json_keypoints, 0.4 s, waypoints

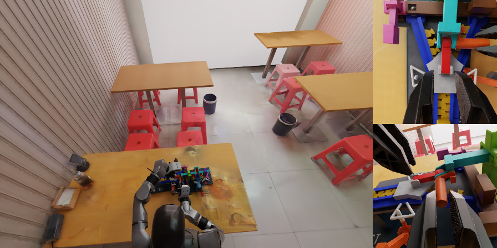R 329 -23 88, 98 13 -14, 9 -97 -23, 11. L 371 13 112, 5 -36 -93, -99 -11 -1, 19. Camera -74 -67 1085, 67 -2 -74, -6 -100 -3
{"right": {"points": [211.1, -38.4, 104.6, 327.4, -8.1, 91.1, 330.3, -38.0, 84.0]}, "left": {"points": [365.6, 57.0, 223.9, 351.5, 11.3, 112.1, 390.7, 15.5, 112.3]}}

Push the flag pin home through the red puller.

{"right": {"points": [210.6, -42.0, 103.0, 326.8, -12.8, 91.1, 328.6, -30.5, 81.9]}, "left": {"points": [364.1, 65.7, 249.3, 349.5, 19.2, 137.9, 388.7, 23.0, 138.1]}}
